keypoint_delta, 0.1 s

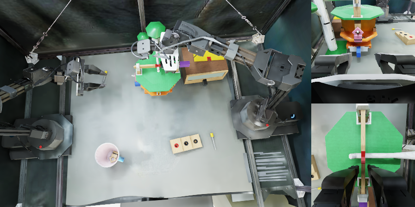R 24 775 387, -19 98 -2, -6 1 100, 15. L -231 846 359, 95 31 3, 3 0 -100, 43. Camera 1019, -1 96 28, 100 1 0

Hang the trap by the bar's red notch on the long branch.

R500500500502500473499501527 L536525509498501504499502494
